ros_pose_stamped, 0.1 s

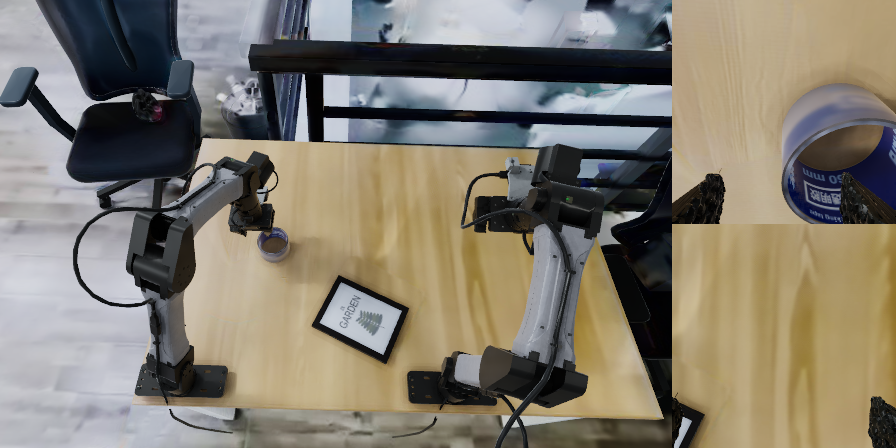R 282 -362 312, 47 -2 -88, -1 -100 1, 94. L 363 177 76, -1 -1 -100, 0 -100 1, 60. Camera -136 -26 969, 51 -1 -86, 2 -100 2
right_pose: {position: {x: 0.2824, y: -0.3617, z: 0.3122}, orientation: {x: 0.970, y: -0.003, z: 0.245, w: 0.007}}
right_gripper: {position: 0.0940}
left_pose: {position: {x: 0.3634, y: 0.1774, z: 0.0763}, orientation: {x: 1.000, y: 0.001, z: -0.005, w: 0.005}}
left_gripper: {position: 0.0596}

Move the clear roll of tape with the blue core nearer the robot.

left_pose: {position: {x: 0.3594, y: 0.1754, z: 0.0660}, orientation: {x: 1.000, y: 0.001, z: -0.003, w: 0.004}}
left_gripper: {position: 0.0604}
